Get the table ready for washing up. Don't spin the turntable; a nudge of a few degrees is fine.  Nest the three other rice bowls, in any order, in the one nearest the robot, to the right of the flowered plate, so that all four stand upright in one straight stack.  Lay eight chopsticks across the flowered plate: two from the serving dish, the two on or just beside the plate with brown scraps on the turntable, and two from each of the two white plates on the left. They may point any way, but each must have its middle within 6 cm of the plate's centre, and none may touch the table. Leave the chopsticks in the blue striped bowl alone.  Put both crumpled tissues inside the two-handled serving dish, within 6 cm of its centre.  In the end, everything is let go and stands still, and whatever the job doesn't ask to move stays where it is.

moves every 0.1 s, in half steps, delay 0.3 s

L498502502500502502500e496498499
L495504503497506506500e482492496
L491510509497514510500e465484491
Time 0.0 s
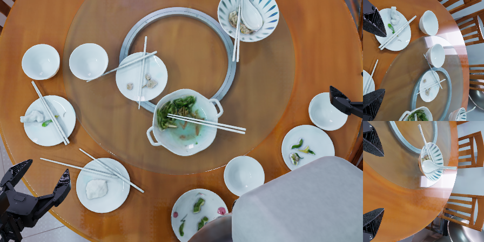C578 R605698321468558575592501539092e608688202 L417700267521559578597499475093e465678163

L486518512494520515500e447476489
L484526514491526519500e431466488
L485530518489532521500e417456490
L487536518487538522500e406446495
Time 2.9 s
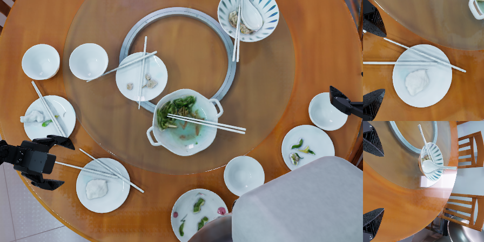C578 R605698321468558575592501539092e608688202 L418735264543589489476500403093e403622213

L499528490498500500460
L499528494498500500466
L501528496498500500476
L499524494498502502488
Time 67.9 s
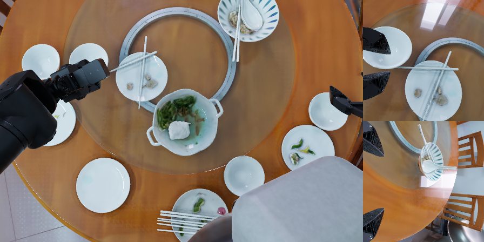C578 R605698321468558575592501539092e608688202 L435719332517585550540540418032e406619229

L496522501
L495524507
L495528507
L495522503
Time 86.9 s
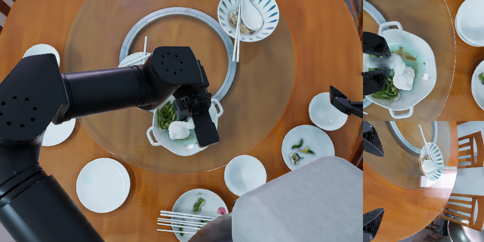C578 R605698321468558575592501539092e608688202 L506719298502600492404500472022e439610270

L502524500
L502530498
L500532498
L500532498
L500532498
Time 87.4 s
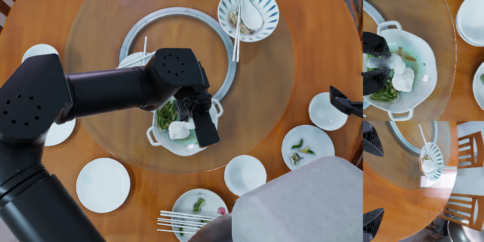C578 R605698321468558575592501539092e608688202 L507721298502600492404500472022e440611271

L500526500
L500526500
L500528500
L500524498
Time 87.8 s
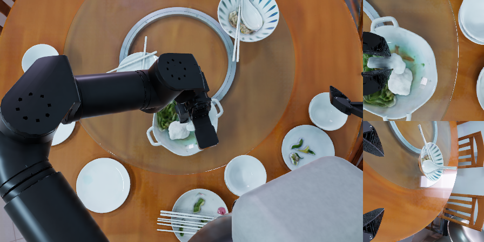C578 R605698321468558575592501539092e608688202 L507727298502600492404500472022e441614272

L500522500
L500524500
L498516500500500500527
L498506500500500500527
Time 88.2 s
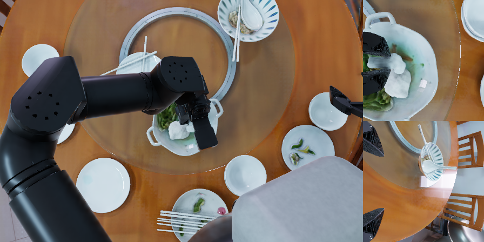C578 R605698321468558575592501539092e608688202 L507732298502600492404500472022e442617273

L500502502500500498522
L502502500500500498509
hold
hold
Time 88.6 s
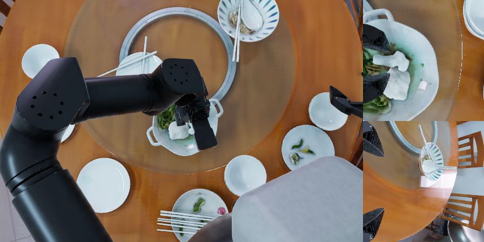C578 R605698321468558575592501539092e608688202 L507734298502600492404500473042e443618273

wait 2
L498488500
L498476500
L500468500
L502466500
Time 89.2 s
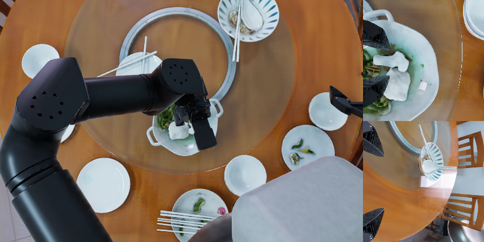C578 R605698321468558575592501539092e608688202 L507734298503600492404501473048e443618273

L502466502
L502466502
L502466500
L502474500
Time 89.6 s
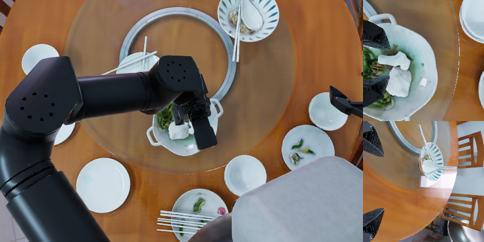C578 R605698321468558575592501539092e608688202 L507729298503600492404500472048e441615272

L502486500
L500494498
L500496498
hold
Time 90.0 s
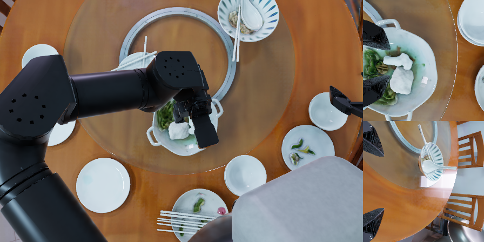C578 R605698321468558575592501539092e608688202 L507724298503600492404501472048e440612271

hold
L500498512500494500500e500502500
L500496546501472496500e498508500
L491498596503442490500e494516497
L471498637506418489500e490524497
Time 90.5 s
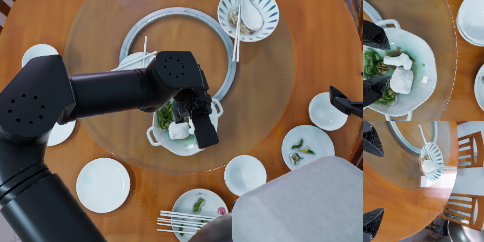C578 R605698321468558575592501539092e608688202 L507723298503600492404501472048e440613271

L440498657504402488500e491532495
L407502659502390486500e489534492
L373508644498384488500e487536490
L351514611493388491500e487536490
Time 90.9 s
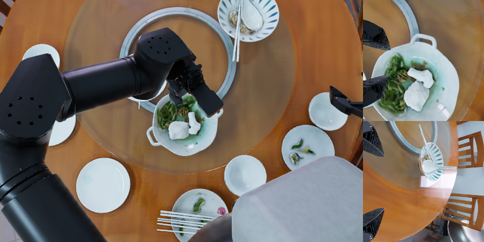C578 R605698321468558575592501539092e608688202 L503723318512599497426507433048e439616270

L348518576491396491500e489532490
L363520540489410492500e489526490
L389518517491430495500e491522493
L435512505494460497500e495514495
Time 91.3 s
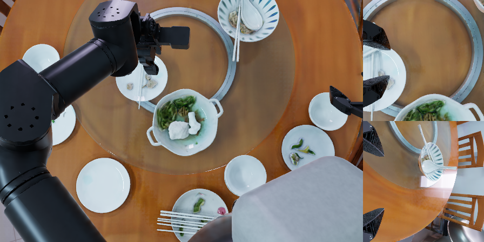C578 R605698321468558575592501539092e608688202 L478725344518598506498507400048e437623269

L473506502498484498500e498506498
hold
hold
hold
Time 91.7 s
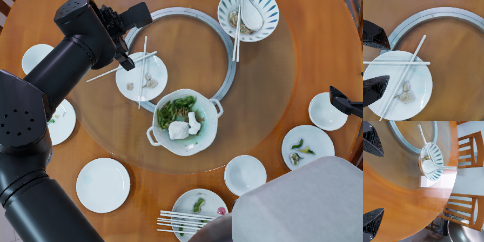C578 R605698321468558575592501539092e608688202 L459728347518598508539501408048e435626267

hold
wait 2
L500512498500500500475
L500524498500502500475
L501532496498502500481
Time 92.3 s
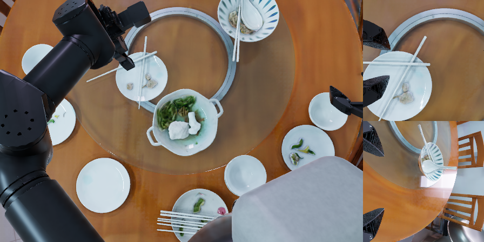C578 R605698321468558575592501539092e608688202 L459728347519598509539501408048e435627267

L500528498498500502492
L500526498
L502526500
L500522500
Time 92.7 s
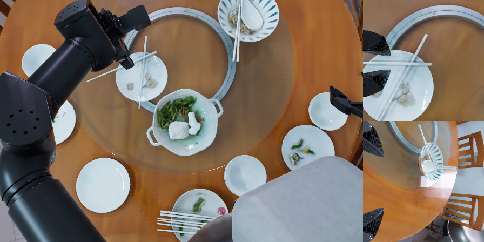C578 R605698321468558575592501539092e608688202 L459732347519598508539500408024e436629268

L502516500
L502508500502502500478
L502502500500502500478
L502500498500500500485
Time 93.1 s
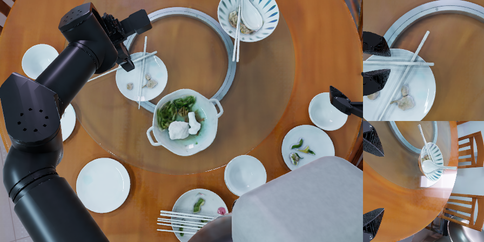C578 R605698321468558575592501539092e608688202 L459737347519598508540500408023e438631268

hold
hold
hold
L502488500
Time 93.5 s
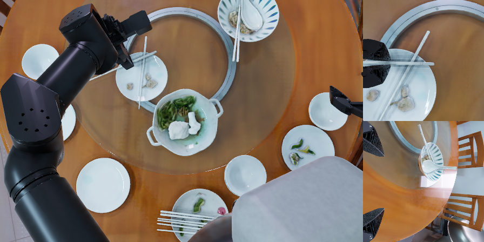C578 R605698321468558575592501539092e608688202 L459737347519598508539501408005e438632268

L502476500
L502476502
L502476500
L500474498
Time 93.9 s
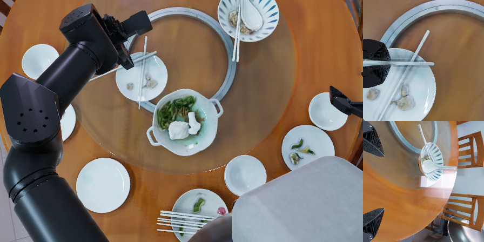C578 R605698321468558575592501539092e608688202 L459736347518598508539500408005e437631268

L500468502
L500466502
L502466500
L500468500
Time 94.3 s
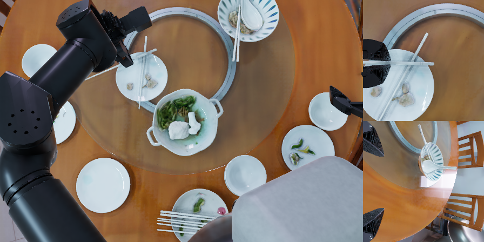C578 R605698321468558575592501539092e608688202 L459731347519598508539500408005e436628268

L500478500
L500478502
L500474500
L500468502
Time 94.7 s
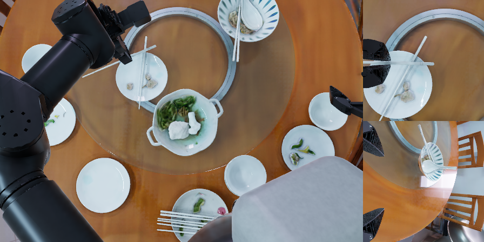C578 R605698321468558575592501539092e608688202 L459726347519598509539501408005e434625267

L500468500
L500468500
L500468500
L500474500
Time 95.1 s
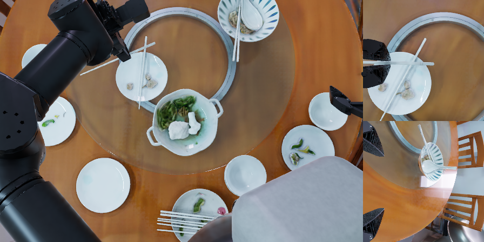C578 R605698321468558575592501539092e608688202 L459721347519598508539500408005e433622267

L502486500
L502496500
hold
hold
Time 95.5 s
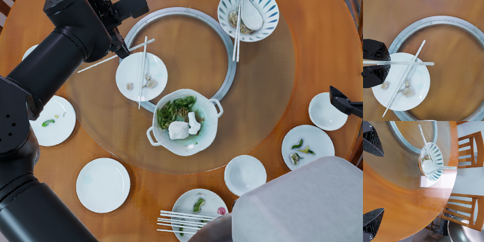C578 R605698321468558575592501539092e608688202 L459716347519598509539501408005e432620266

L515502496498502498496e502500502
L555506483497506494496e509500507
L608514463493510489496e516500512
L657520433490514486496e526500518
L685522401484518486496e533500523
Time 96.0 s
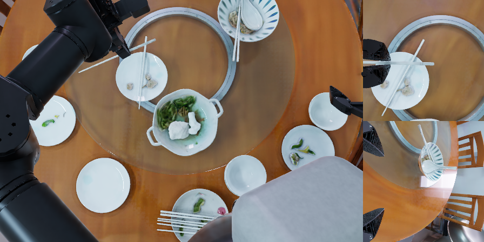C578 R605698321468558575592501539092e608688202 L461716346520598508539499408005e433619266

L695520362480524487496e539500526
L688516322475528490496e541500526
L665510289470530496496e545502524
L629502268469534502496e547502525
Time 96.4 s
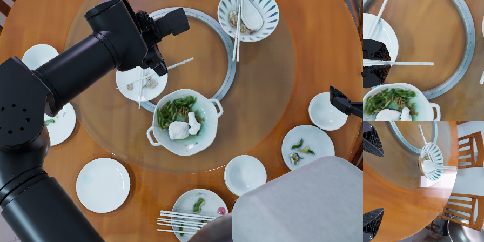C578 R605698321468558575592501539092e608688202 L492720330529595497530487406005e438619270

L588494262471536506496e545502522
L548486270473536508496e542500518
L515480294476536511496e538500515
L490478329482534512496e533500513
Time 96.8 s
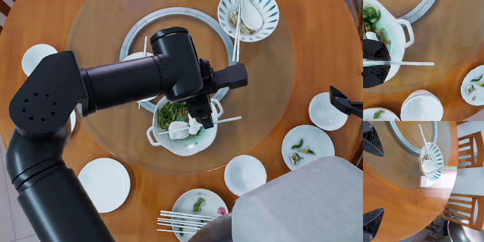C578 R605698321468558575592501539092e608688202 L522721287528592471511467406005e446619274

L481478374487526508496e525500510
L486486429493516505496e514500504
L493494475498506502496e508500503
L501498496
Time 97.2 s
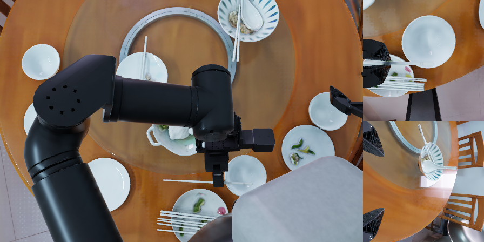C578 R605698321468558575592501539092e608688202 L524718248512587452493452412005e453619277

hold
hold
hold
L499510494
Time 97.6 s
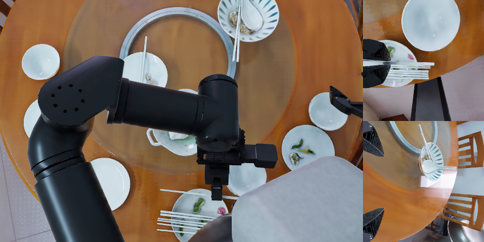C578 R605698321468558575592501539092e608688202 L523716242508586449490450414005e454620278

L498522488
L498528484
L498528484
L498526486
L498526484
L500528484
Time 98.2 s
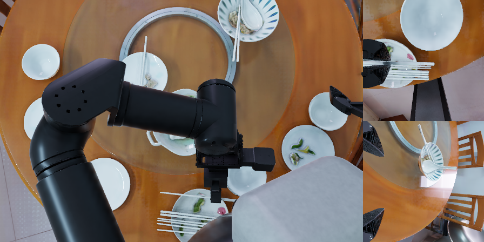C578 R605698321468558575592501539092e608688202 L523720240509586449490450414005e454622278

L500522486
L500522488e501530496
L499524490e499534494
L500526486
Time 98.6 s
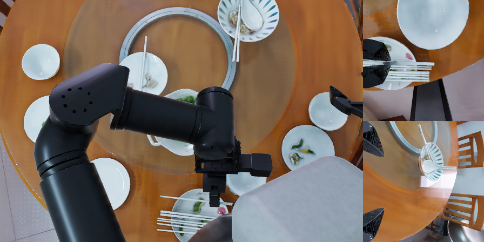C578 R605698321468558575592501539092e608688202 L522725237509586449490450414005e455626277

L500526486
L498528486
L498528486
L499522490
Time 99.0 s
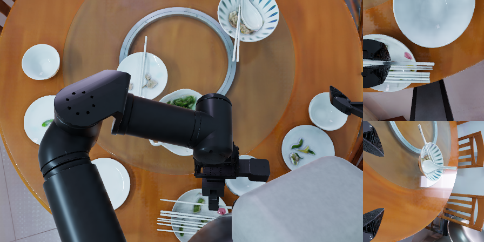C578 R605698321468558575592501539092e608688202 L522730234509586449490450414005e454631276

L500522488
L500526488e501532492
L499520490e501528492
L501516492
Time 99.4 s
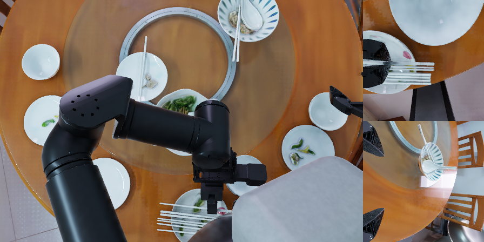C578 R605698321468558575592501539092e608688202 L522734232509586449490450414005e454635275

L501520494
L501514494500500500514
L501506496500500502510
L502502502502500500508
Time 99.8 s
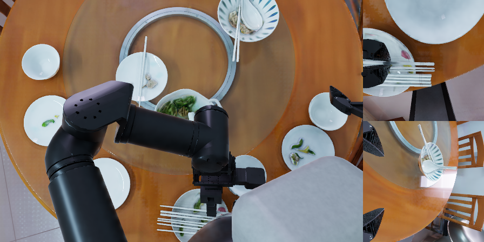C578 R605698321468558575592501539092e608688202 L522738230509586449490450414005e454639274

hold
hold
hold
hold
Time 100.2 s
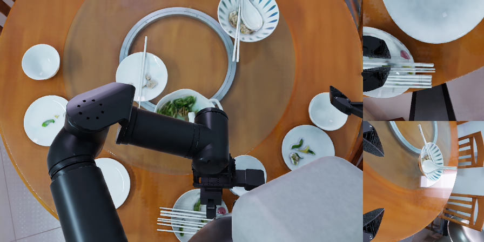C578 R605698321468558575592501539092e608688202 L521740229508586449490450414014e455640274

L501490506
L502478512
L502472516
L502478512
L500480512500500500530
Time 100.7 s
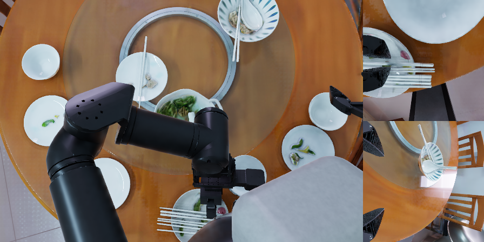C578 R605698321468558575592501539092e608688202 L522738230508586450490450414014e454640274

L500476512498500500530
L500472516500500500523
L502472516500500500509
L502472516
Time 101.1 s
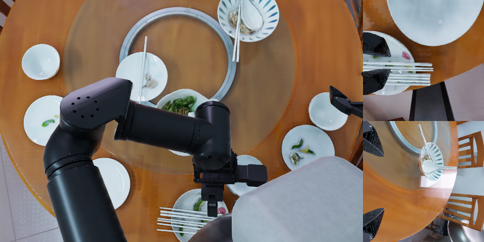C578 R605698321468558575592501539092e608688202 L522734232509586449490450414028e454636275

L502474516
L500476512
L500476512
L500474514
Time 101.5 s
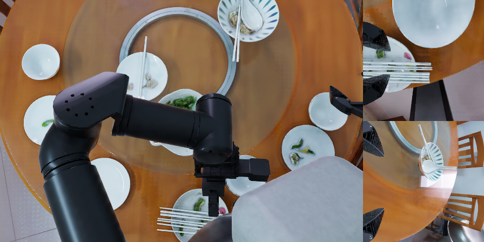C578 R605698321468558575592501539092e608688202 L522729235509586449490450414044e454632276

L502472516
L502472516
L502472514
L500472514
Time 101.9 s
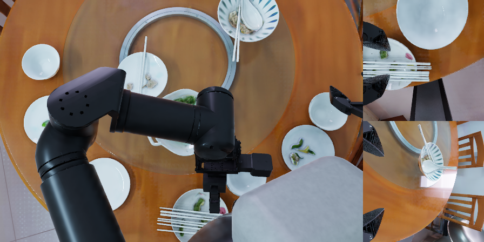C578 R605698321468558575592501539092e608688202 L523724238509586449490450414044e453629277

L500476514
L499488508e505478505
L500496502e508484503
hold
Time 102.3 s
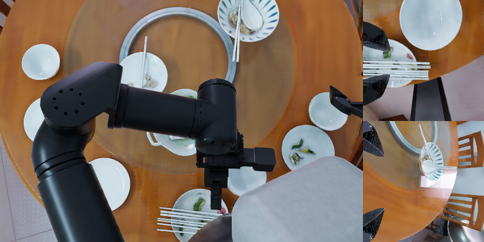C578 R605698321468558575592501539092e608688202 L523719241509586449490450414044e453625277

hold
hold
hold
L503500508502496500500e502498500
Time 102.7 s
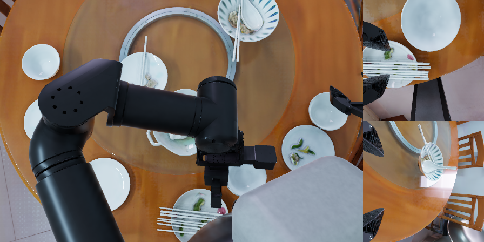C578 R605698321468558575592501539092e608688202 L523718241509586450490450414044e453622277

L513506534506484499500e494498497
L526516576510468497500e483500494
L528522619517450496500e471500488
L518524658523436497500e462500485
L495524693526424502500e454500480
L463520721528416504500e453500477
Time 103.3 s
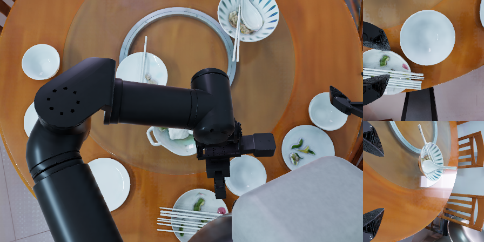C578 R605698321468558575592501539092e608688202 L527719251518588456503455411044e451622276

L421516733529410508500e451500475
L375512729526408514500e451500473
L337504712524408517500e455500472
L313498682520412519500e457500472
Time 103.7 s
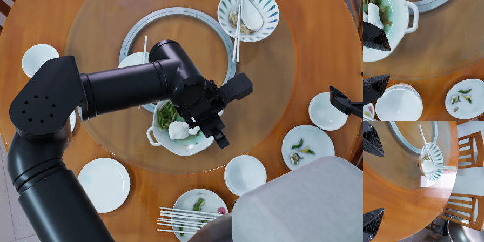C578 R605698321468558575592501539092e608688202 L525723290533594488551472419044e443622273

L307494641515422520500e463500475
L322490602512434518500e469500477
L358490563506450513500e476500483
L408494534503468508500e486500488
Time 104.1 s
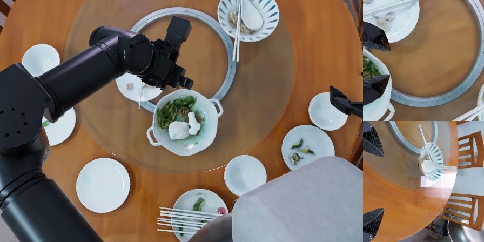C578 R605698321468558575592501539092e608688202 L493724330518596520592491462044e434622267

L462498513501486504500e495500495
L492500503
hold
hold
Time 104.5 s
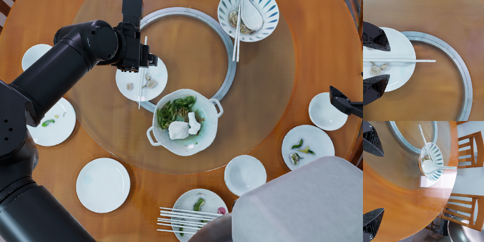C578 R605698321468558575592501539092e608688202 L469722342502596528600500492044e430622264

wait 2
L498512500500500500480
L498524500500500500480
L498534498500500500484
L500534498500500500494
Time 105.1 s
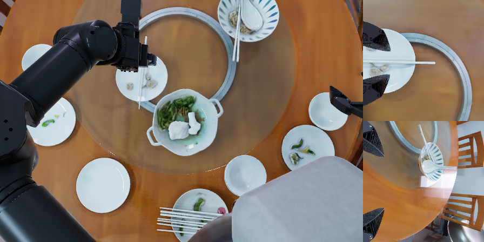C578 R605698321468558575592501539092e608688202 L469722342502596528600500493042e430622264

L500534498
L500532498
L500528498
L500528498
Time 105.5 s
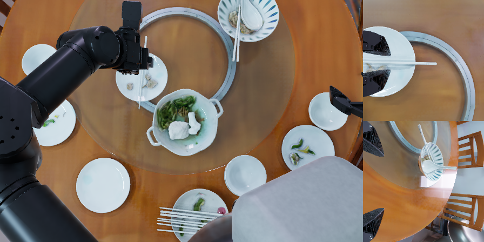C578 R605698321468558575592501539092e608688202 L468728342502596528600500493025e431625265

L500532498
L498534498
L500522498
L500514498
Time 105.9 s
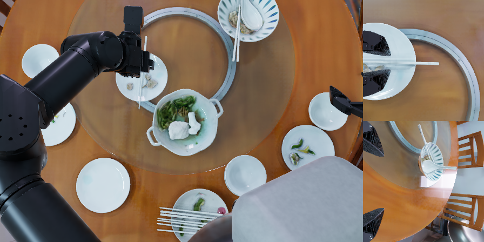C578 R605698321468558575592501539092e608688202 L468733343502596528600500493025e432627265

L500512500
L500510498500500500476
L500504498500500500476
L500502500500500500484
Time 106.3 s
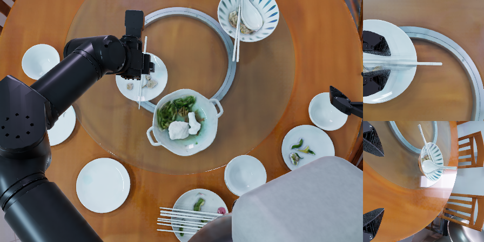C578 R605698321468558575592501539092e608688202 L468737342502596528600500493025e433629266

hold
hold
hold
L500490498
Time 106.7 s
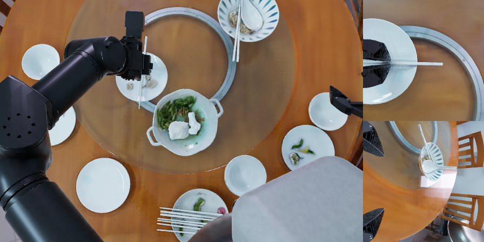C578 R605698321468558575592501539092e608688202 L468738342502596528600500493005e434629266

L500478498
L500472500
L501470504
L502468500
L502466500
L500466502
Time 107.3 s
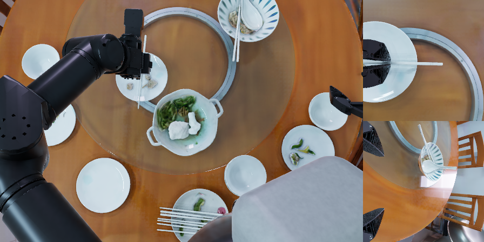C578 R605698321468558575592501539092e608688202 L468734342502596528600500493005e433628265

L500466502
L502466502
L502466500
L502478500
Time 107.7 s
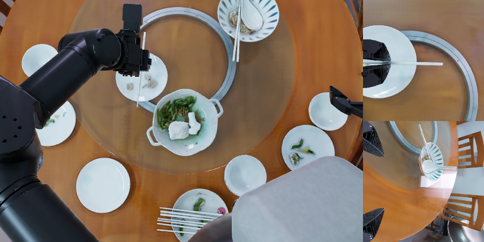C578 R605698321468558575592501539092e608688202 L468728342502596528600500493005e431625265

L500490502
hold
hold
hold
